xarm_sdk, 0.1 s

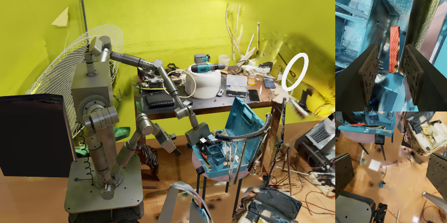R 353 -306 317, 55 16 -82, 27 -96 0, 75. L 579 -58 70, 29 -19 -94, -89 -41 -20, 25. Camera 142 -1491 1376, 12 82 -56, 99 -14 0
right.set_servo_cartesian([353.1, -306.4, 316.9, -179.8, -35.1, 15.3])
right.set_gripper_position(813)
left.set_servo_cartesian([579.5, -58.2, 70.1, -168.2, -16.7, -68.9])
left.set_gripper_position(276)

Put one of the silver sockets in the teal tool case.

right.set_servo_cartesian([354.2, -304.6, 318.8, -179.8, -35.3, 15.2])
right.set_gripper_position(799)
left.set_servo_cartesian([579.5, -57.2, 80.4, -168.1, -16.8, -69.0])
left.set_gripper_position(279)
